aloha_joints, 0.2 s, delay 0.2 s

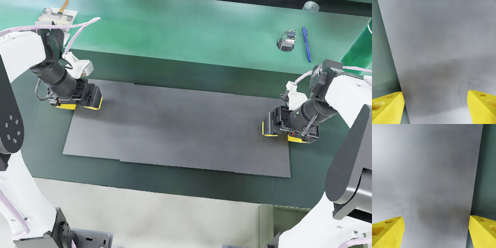R joints -11 109 70 -54 -12 -11, 323 -261 19, -1 21 -98, -1 -98 -21, 60. L joints 12 114 76 -56 12 12, 345 266 19, -1 -22 -98, -1 -98 22, 60. Camera 5 -11 709, 42 0 -91, 10 -99 5
[0.209, 1.982, 1.332, -0.970, 0.215, 0.218, 0.64, -0.198, 1.907, 1.226, -0.939, -0.207, -0.195, 0.64]

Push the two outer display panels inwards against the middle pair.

[0.279, 1.940, 1.429, -1.087, 0.210, 0.296, 0.67, -0.279, 1.868, 1.332, -1.059, -0.201, -0.278, 0.67]
